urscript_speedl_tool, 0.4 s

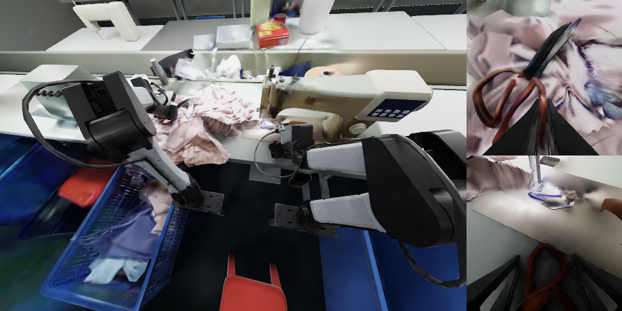R 171 543 340, -19 72 67, 96 0 28, 78. L -346 474 507, -1 82 58, 99 10 -13, 13. Camera 558, -7 88 47, 100 8 0

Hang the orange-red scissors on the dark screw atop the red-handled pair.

speedl(in_tool([0.000, 0.000, 0.000, 0.00, 0.00, 0.00]), a=5) # right
rq_move(50) # right
speedl(in_tool([0.041, -0.009, -0.052, 0.00, 0.25, 0.01]), a=5) # left
rq_move(255) # left
